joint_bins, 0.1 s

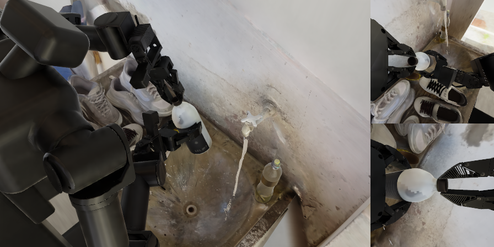R joints 10 -24 41 -112 6 22 -32, 431 -69 145, 96 11 -27, 22 -88 42, 92. L joints -48 35 -60 -121 -34 13 -82, 399 -21 258, 18 -38 -91, -51 75 -41, 31. Camera -73 -573 1137, 39 42 -82, 73 -68 0

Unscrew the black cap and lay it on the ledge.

128 128 128 128 128 128 128 127 136 117 130 124 114 173 119 0
